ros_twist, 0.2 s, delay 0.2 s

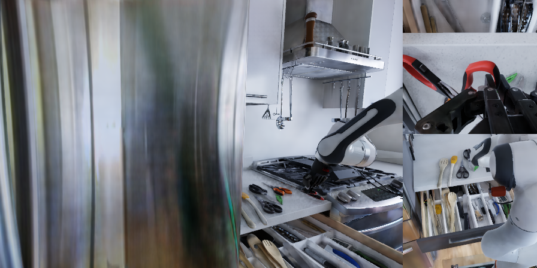R 599 -24 92, 41 5 -91, -7 100 2, 10. Camera -43 724 427, 94 -33 -10, -33 -94 2

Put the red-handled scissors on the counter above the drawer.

twist: {linear: {x: 0.040, y: -0.034, z: -0.031}, angular: {x: -0.02, y: -0.09, z: -0.04}}
gripper: {position: 0.000}
